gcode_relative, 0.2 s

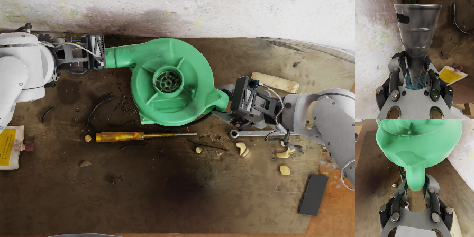R 485 -67 94, 10 91 -39, 99 -11 0, 38. L 513 286 141, 42 9 -90, -88 -20 -43, 43. Camera 198 -24 1014, 25 4 -97, 15 -99 0

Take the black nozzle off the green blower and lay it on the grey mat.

T1 G91 G1 X0.0 Y0.0 Z0.0 A0.0 B0.0 C0.0 S69.7
T2 G91 G1 X-25.3 Y-12.3 Z-1.1 A-0.7 B1.9 C-0.6 S0.0
